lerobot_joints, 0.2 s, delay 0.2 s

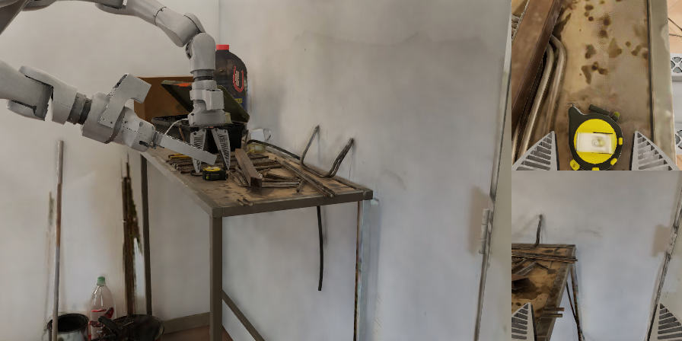R joints -129 3 9 -163 5 -17 6, 331 -264 150, 92 0 -40, 1 -100 3, 119. L joints -49 46 119 -106 -49 42 -39, 479 103 36, 1 -26 -97, -100 -2 0, 75. Camera 8 -1307 363, 38 90 -22, 92 -39 1
{"right_j1.pos": -128.8, "right_j2.pos": 3.1, "right_j3.pos": 9.3, "right_j4.pos": -162.8, "right_j5.pos": 4.6, "right_j6.pos": -17.4, "right_j7.pos": 6.2, "right_grip.pos": 99, "left_j1.pos": -49.2, "left_j2.pos": 46.0, "left_j3.pos": 118.6, "left_j4.pos": -106.3, "left_j5.pos": -48.8, "left_j6.pos": 42.0, "left_j7.pos": -38.7, "left_grip.pos": 63}

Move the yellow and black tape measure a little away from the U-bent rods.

{"right_j1.pos": -128.8, "right_j2.pos": 3.1, "right_j3.pos": 9.3, "right_j4.pos": -162.8, "right_j5.pos": 4.6, "right_j6.pos": -17.4, "right_j7.pos": 6.2, "right_grip.pos": 99, "left_j1.pos": -47.9, "left_j2.pos": 45.2, "left_j3.pos": 118.4, "left_j4.pos": -105.4, "left_j5.pos": -48.9, "left_j6.pos": 41.5, "left_j7.pos": -37.9, "left_grip.pos": 64}
